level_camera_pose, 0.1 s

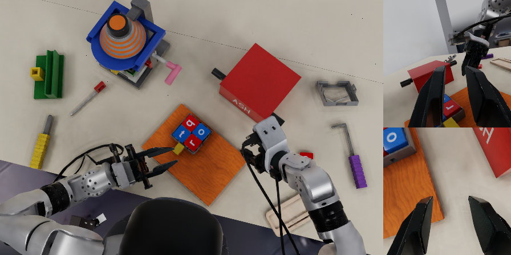R 132 874 166, -44 78 45, 85 19 50, 39. L -42 794 132, 93 -25 27, 33 26 -91, 21. Camera 911, 0 97 23, 100 0 0
R533718291456578545585519550039 L490699283593475527533526409021

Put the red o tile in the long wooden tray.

R541718291465573559592516535039
